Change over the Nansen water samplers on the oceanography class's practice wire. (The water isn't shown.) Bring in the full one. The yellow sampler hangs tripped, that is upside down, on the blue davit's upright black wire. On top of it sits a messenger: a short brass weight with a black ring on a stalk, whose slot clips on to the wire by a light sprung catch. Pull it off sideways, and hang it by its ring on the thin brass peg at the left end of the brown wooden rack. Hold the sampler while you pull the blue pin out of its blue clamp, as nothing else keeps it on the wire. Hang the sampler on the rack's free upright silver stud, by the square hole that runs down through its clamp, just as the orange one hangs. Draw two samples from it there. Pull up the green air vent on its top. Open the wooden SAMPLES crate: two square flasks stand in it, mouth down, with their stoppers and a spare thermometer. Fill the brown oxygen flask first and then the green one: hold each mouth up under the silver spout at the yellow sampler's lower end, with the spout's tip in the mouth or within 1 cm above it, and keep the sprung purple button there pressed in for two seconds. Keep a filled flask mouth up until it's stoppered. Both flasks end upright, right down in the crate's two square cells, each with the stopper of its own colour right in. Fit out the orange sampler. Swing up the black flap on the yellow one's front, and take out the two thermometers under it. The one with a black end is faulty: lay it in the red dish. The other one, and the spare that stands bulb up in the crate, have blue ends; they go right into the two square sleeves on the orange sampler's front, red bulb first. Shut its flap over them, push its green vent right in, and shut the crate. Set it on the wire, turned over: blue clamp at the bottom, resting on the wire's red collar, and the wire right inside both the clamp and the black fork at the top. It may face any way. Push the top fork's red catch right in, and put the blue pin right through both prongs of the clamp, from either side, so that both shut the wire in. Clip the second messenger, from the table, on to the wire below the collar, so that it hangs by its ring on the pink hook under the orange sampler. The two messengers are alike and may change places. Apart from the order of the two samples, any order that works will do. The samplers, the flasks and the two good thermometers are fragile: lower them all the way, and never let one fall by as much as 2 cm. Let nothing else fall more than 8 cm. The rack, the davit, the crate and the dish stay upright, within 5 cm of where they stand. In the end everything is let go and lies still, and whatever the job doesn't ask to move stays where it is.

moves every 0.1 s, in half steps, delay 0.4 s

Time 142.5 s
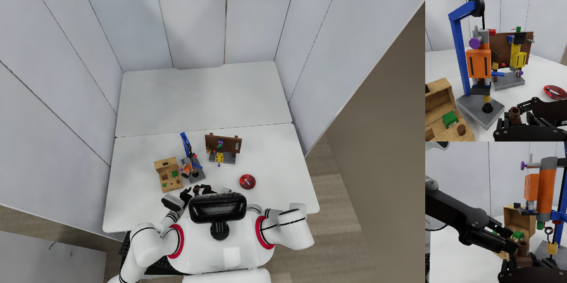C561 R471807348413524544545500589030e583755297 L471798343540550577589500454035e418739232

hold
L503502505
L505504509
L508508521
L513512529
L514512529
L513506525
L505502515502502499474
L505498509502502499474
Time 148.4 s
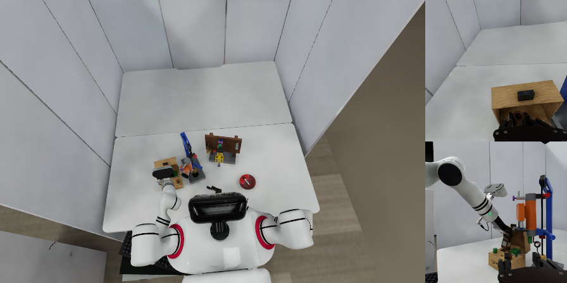C561 R485797341411500545545500589045e588754290 L427804375471565570596518523020e431757267

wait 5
L499502498
L499504498496498497490
L502508499e471492519
L504506503e463490521
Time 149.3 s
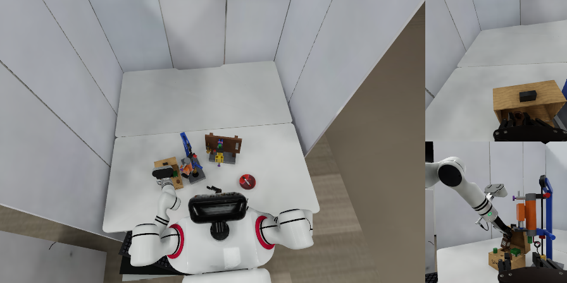C561 R485797341411500545545500589045e588754290 L426805374470565570595518524020e428757269

L502508504
L503508505
L506508504e479492511
L505508502504502498490e472490507
L496510493513502495490
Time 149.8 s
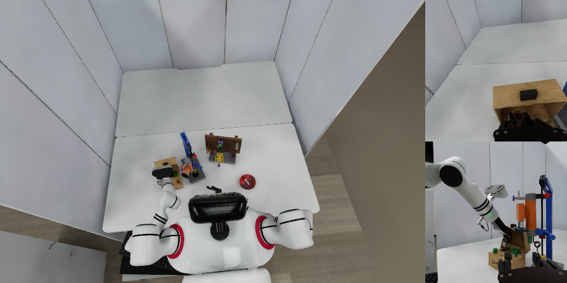C561 R485797341411500545545500589045e588754290 L426806375470566569595518525020e424756271

L494512488523502488490
L492520479526502485490
L491526478528502484490
L495530482515502490490e509494455
